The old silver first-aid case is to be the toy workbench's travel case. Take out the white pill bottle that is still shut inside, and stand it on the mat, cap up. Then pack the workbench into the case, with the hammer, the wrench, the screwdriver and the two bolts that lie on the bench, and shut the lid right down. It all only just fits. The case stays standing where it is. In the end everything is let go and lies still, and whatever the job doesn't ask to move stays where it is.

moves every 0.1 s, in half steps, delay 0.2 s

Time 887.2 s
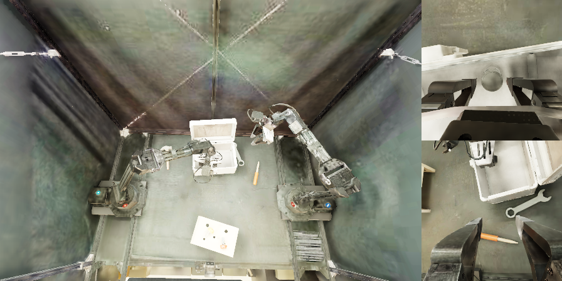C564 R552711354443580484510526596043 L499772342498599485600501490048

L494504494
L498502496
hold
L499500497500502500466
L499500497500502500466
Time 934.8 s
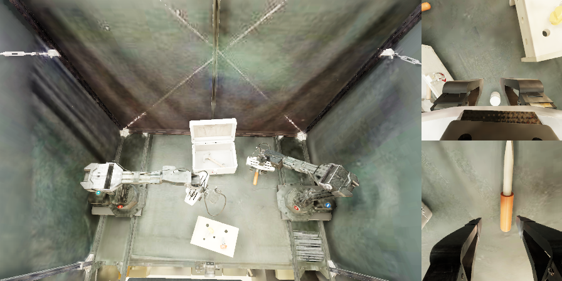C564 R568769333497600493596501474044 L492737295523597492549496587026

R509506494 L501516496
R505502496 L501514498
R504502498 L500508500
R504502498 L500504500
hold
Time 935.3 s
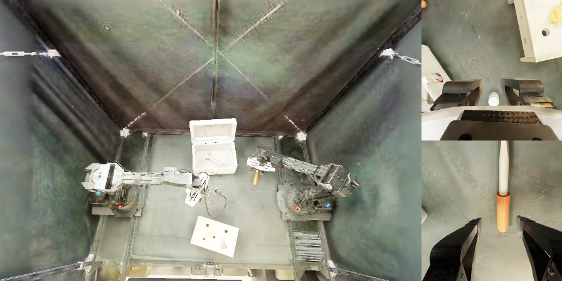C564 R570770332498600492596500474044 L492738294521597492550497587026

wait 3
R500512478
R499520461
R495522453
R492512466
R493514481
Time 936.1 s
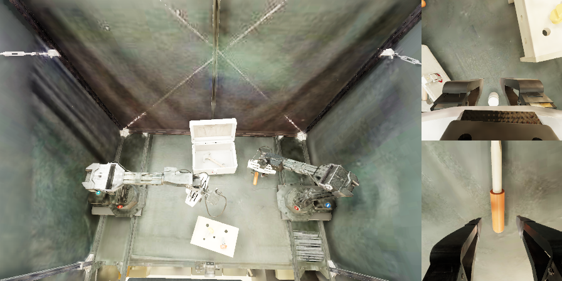C564 R571773328500600492596498472044 L492739294521597492550497587026

R494518491
R494522491
R497522491
R496520492
R494518494
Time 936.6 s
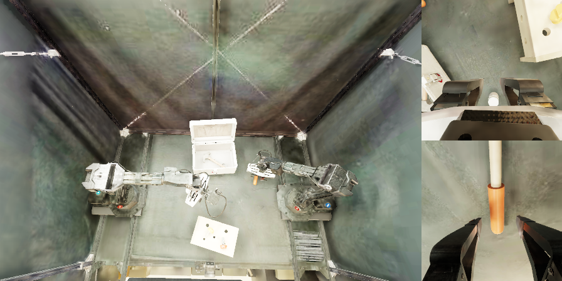C564 R570776325499600492596499473044 L492739294521597492550497587026

R496518492
R497518491
R496514492
R496508492
R496502492
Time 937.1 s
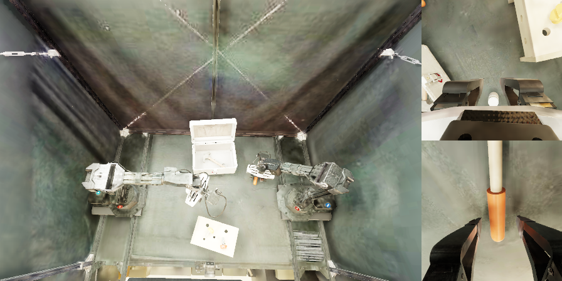C564 R570780325499600492596499472044 L492739294521597492550497587026

R497502493
R497502493
R496500495
R498500496
hold
hold
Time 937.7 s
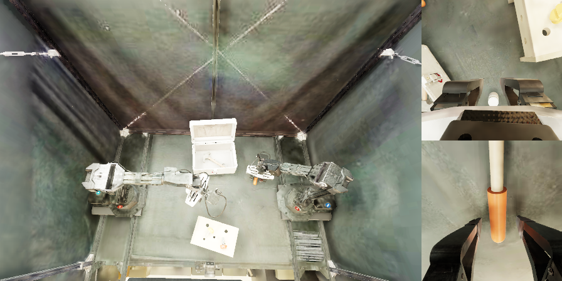C564 R570781324499600492596499473044 L492739294521597492550497587026

R499500497498500499460
R501500498498500499460
R500500500500500500470
R499500502500500500481
R499500502500500500481
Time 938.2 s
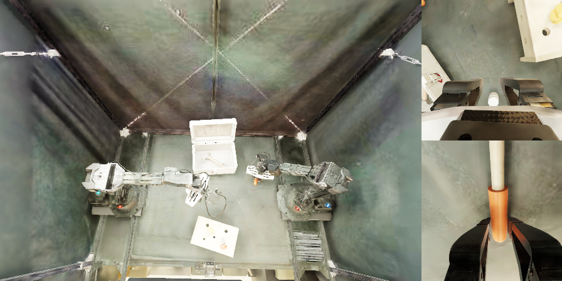C564 R570781324499600492596499473019 L492739294521597492550497587026

R499500502500500500481
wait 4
R497466501
R497434501499502502490
R479410506497516501490
R465402513496532499490
R448404516494540498490
R437408518494542498490
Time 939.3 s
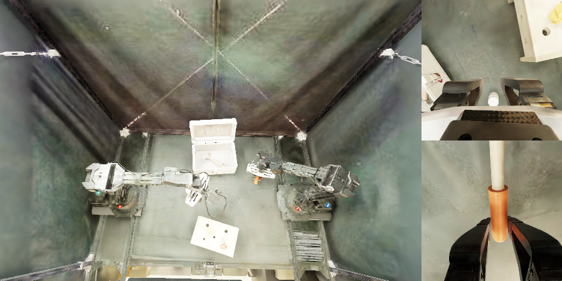C564 R569771324500599489595497468019 L492739294521597492550497587026

R430412518494542498490
R427416519492542497490
R423424518492542497490
R416430518491540499490
R416444518491538499490
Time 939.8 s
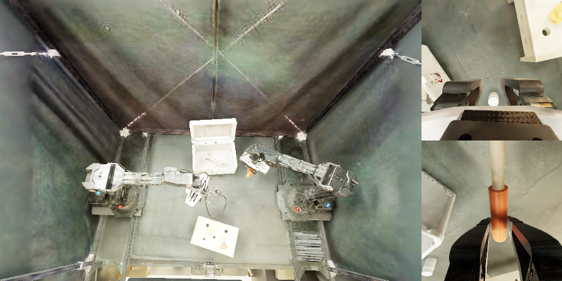C564 R556753328499599484578491438019 L492739294521597492550497587026

R418454518492534497490
R435464514496528499490
R432470515496528499490
R426472518496530499490
R435474514496526499490
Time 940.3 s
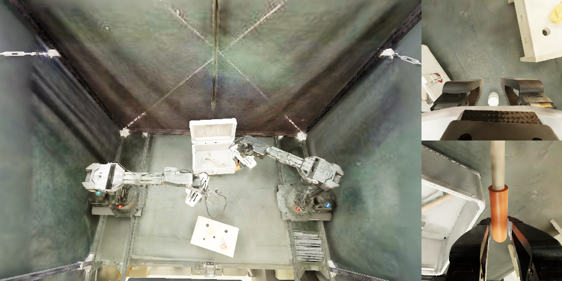C564 R539744331496598479558485420019 L492739294521597492550497587026

R431476514494526501490
R425476515494530501490
R435478514496526499490
R432478512496526499490
R425476515494530501490
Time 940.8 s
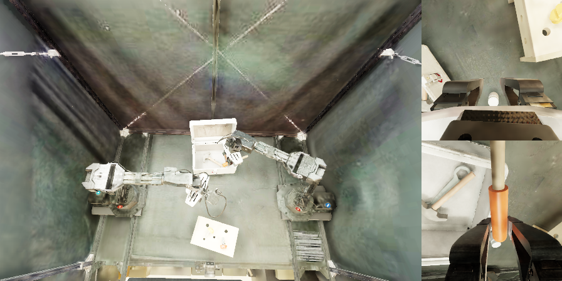C564 R525742335494597475538480410019 L492739294521597492550497587026

R433476513496526502490
R432474515496528502490
R425472515494530501490
R435474512496526499490
R440492510494528501490
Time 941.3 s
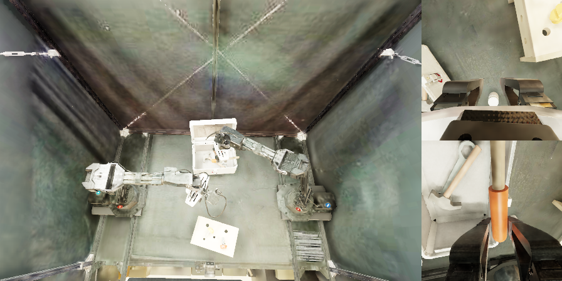C564 R510740339490596473516475405019 L492739294521597492550497587026

R436508513494534501490
R451506508496526502490
R473522501498518503490
R488538499498518503490
R495552497497518501490
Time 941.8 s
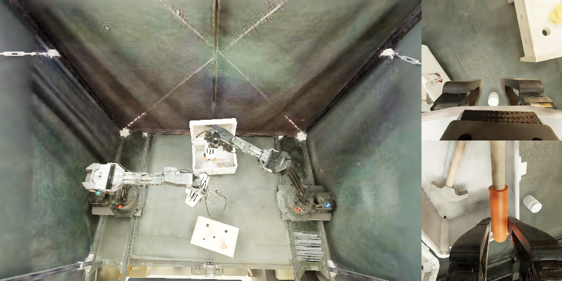C564 R498745342487595472495471405019 L492739294521597492550497587026

R498558496497512501490
R499562497499506502490
R499562497
R499548497
R499538497
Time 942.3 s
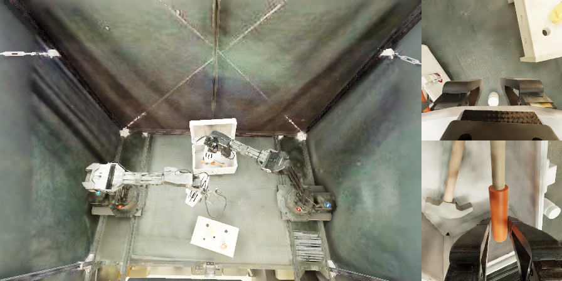C564 R497760342485595471487469406019 L492739294521597492550497587026

R501530496499502502490
R499522494
R498514496
R498508496
R499504497
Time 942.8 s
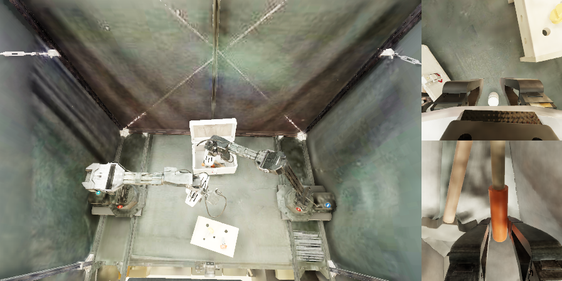C564 R497771342485595471486469406019 L492739294521597492550497587026

R499502497
R498502496
R498502496500500500490
R499498497
R499492497
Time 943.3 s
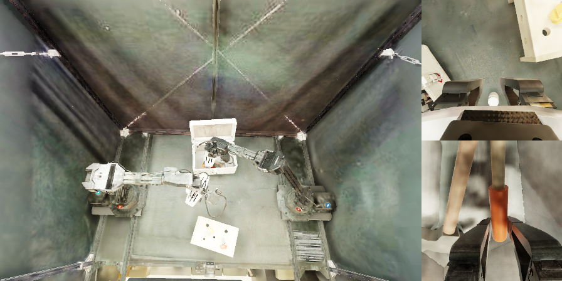C564 R497775342485595471486469406019 L492739294521597492550497587026

R496484499
R496484499
R497482498
R496482499
R496480499
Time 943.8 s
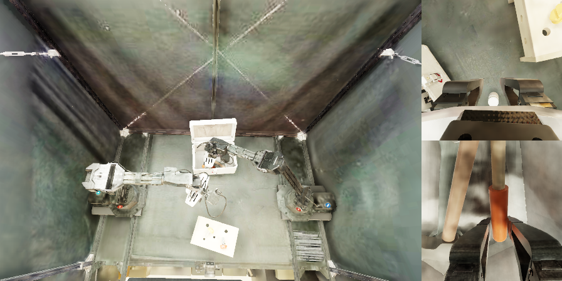C564 R498777342486595470485468406019 L492739294521597492550497587026

R496480499
R496482499
R496482499
R497484501
R498490499
R498494499
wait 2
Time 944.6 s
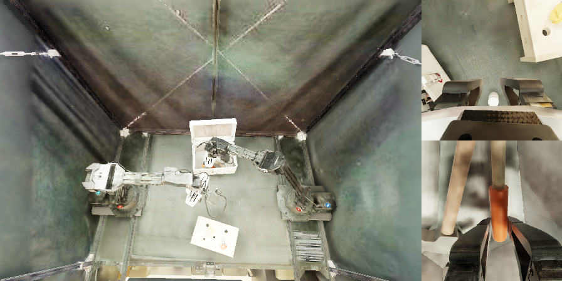C564 R497775341485595471486469406019 L492739294521597492550497587026

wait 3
R500500500500500500514 L500494486499484497500
R500500500500500500514 L500484471497470493500
R500470500500500500512 L499480461497466491506
R500440500 L497478464498468492505
R499432502 L495484475499474494500
R495424504 L494488477499476494500
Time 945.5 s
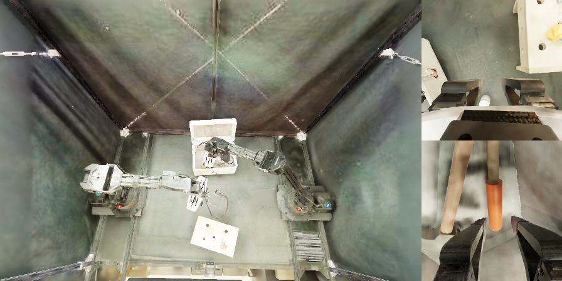C564 R497773341486594470486468406032 L493737289525597494533497594029

R497422505 L496488478499474494500
R497412505 L497488476499474494500
R497436505 L496490485499484497500
R499436504 L496490485501484496506
R501428506 L498488482499478494506
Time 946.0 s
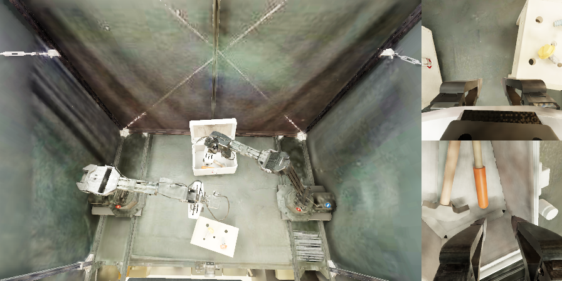C564 R497757341486594470486468406032 L493735283529596498513498599030

R501414506 L499488476500474493500
R501436506 L498488484501482496500
R527458499502502501500 L499490483499482494500
R553470489 L501488481500476493500
R568474485502504501500 L501488477500474493500
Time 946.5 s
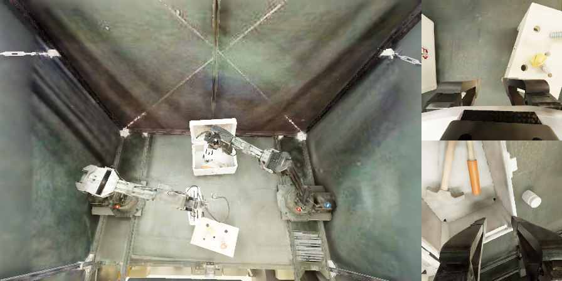C564 R498743340486594470486468406032 L492734278532595502496499600036

R577488486 L502488472500476493500
R581504487500506500500 L501492474500476493500
R584510486 L502496475499474494500
R558512493 L503498485501484496500
R558512493 L503502485502484497500
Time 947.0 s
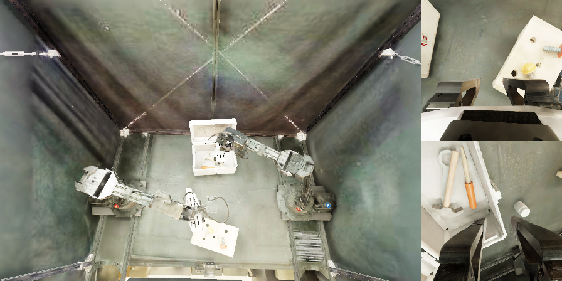C564 R513738334484594471485469406032 L492732272535593507476502597036

R568514488499504497500 L502502482501478496500
R579512483 L502504475501474496500
R558512493 L502502482502484497500
R556514492 L501504484502484497500
R567518487498504496500 L504504483501478496500
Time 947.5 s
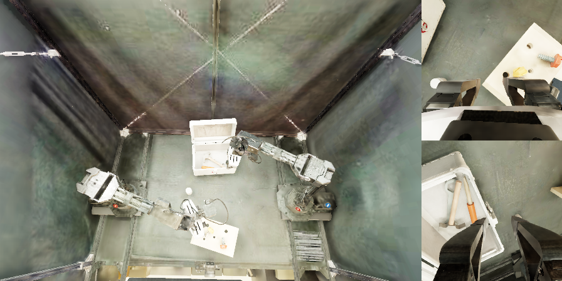C564 R527737330483595472483470406032 L492733266537592512460504591036

R580516484498504496500 L502506479501474496500
R556516492 L502504487502484497500
R557518490 L503504485502484497500
R564520487498504496500 L503506485501478496500
R569518486498504496500 L502508482501478496500
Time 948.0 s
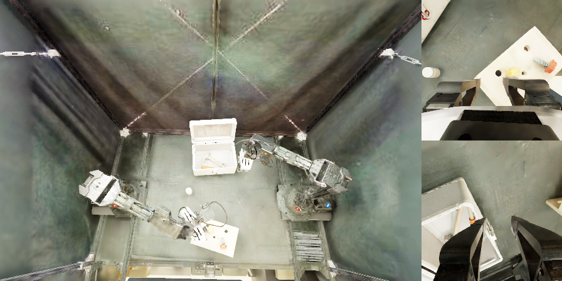C564 R541737326482595473482470406032 L492734261537591517446507584036

R557518490496504495500 L502506487502482497500
R546518492496502495500 L502504489502484497500
R540518493496502495500 L503504492502486497500
R537518496496502495500 L503504492503488499500
R528518497496502495500 L502502494503488499500
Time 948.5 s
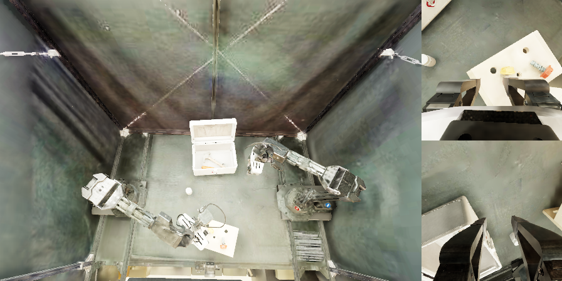C564 R553737322481595474481470406032 L493735257537591521434510574036

R524518499496502495500 L502502497501490498500
R522520500494502494500 L503500499502492497500
R520520499494502494500 L503500499504494498500
R519518501494500494500 L501502498504494498500
R519518501496500495500 L501500498503494499500
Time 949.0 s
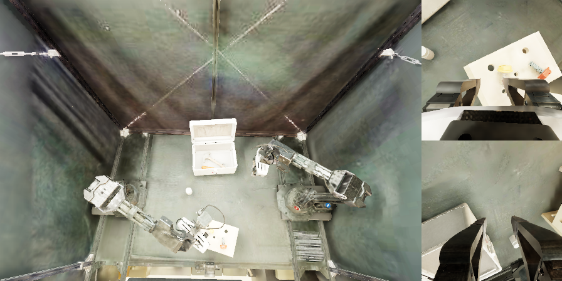C564 R558737320481595474480470407032 L493736255536590523428511569036

R513518502496502495500
R507518504494502494500 L502500504
R504518505494500494500 L503498507
R504518505494500494500 L501498506
R503518507494502494500 L501498506
